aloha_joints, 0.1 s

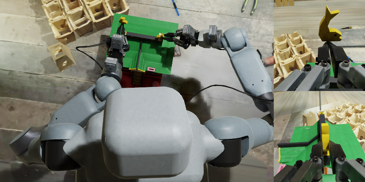R joints -49 42 2 87 31 0 -60, 449 -108 345, 20 91 -37, 98 -22 0, 10. L joints 63 -55 16 -126 -34 18 -47, 474 60 431, 95 -18 -26, -19 -98 0, 4. Camera 13 18 1544, 17 -1 -99, -3 -100 0
[1.102, -0.953, 0.280, -2.202, -0.591, 0.322, -0.820, 0.04, -0.858, 0.732, 0.030, 1.514, 0.544, 0.005, -1.049, 0.10]

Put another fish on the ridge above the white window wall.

[1.102, -0.953, 0.280, -2.202, -0.591, 0.322, -0.820, 0.00, -0.858, 0.739, 0.023, 1.497, 0.536, 0.015, -1.051, 0.00]
